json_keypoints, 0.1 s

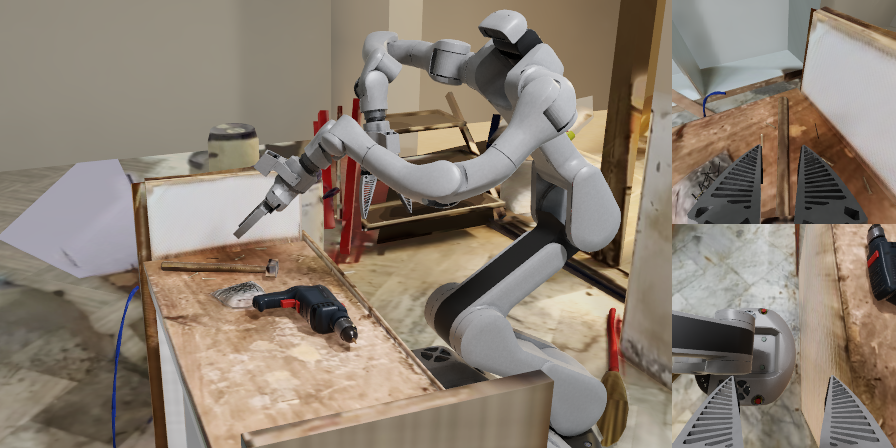R 265 -113 142, -1 34 -94, 100 4 0, 118. L 643 -162 125, 63 -30 -71, -43 -90 0, 51. Camera 1035 1703 828, -31 -89 -34, -95 33 0
{"right": {"points": [266.4, -153.2, 254.5, 196.0, -115.1, 141.4, 334.3, -110.0, 141.7]}, "left": {"points": [566.6, -126.0, 210.6, 627.5, -193.6, 124.8, 657.7, -129.8, 125.0]}}

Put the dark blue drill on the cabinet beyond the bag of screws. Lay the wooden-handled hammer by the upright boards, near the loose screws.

{"right": {"points": [266.3, -153.1, 254.7, 195.3, -115.1, 141.6, 334.8, -109.8, 142.0]}, "left": {"points": [560.9, -126.5, 211.9, 620.6, -195.1, 125.7, 651.9, -129.7, 125.9]}}
